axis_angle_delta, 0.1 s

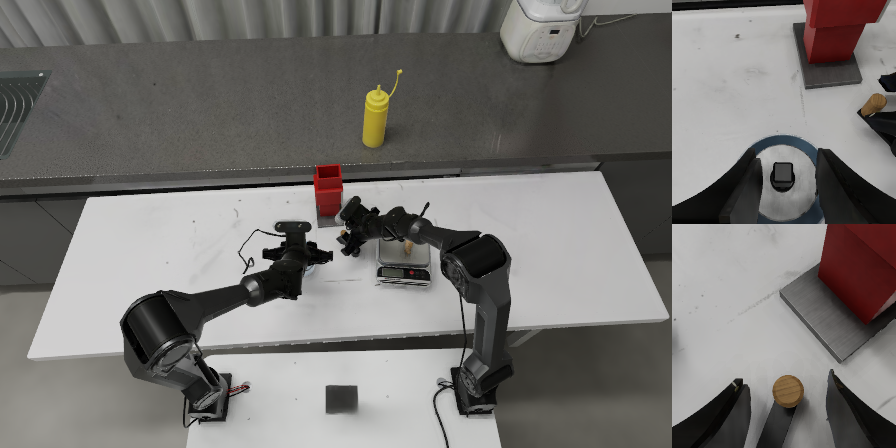R 391 -22 41, 34 54 -77, 84 -55 -1, 43. L 309 90 124, 71 -5 -70, -7 -100 -1, 30. Camera -162 13 983, 53 -1 -85, -3 -100 -1

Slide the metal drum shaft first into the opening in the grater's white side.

right position: 0.2 0.2 1.9; rotation: 0.61 -0.76 0.23 1.2; gripper: 4.4
left position: 0.1 0.3 0.1; rotation: -0.06 0.03 1.00 0.6; gripper: 2.2
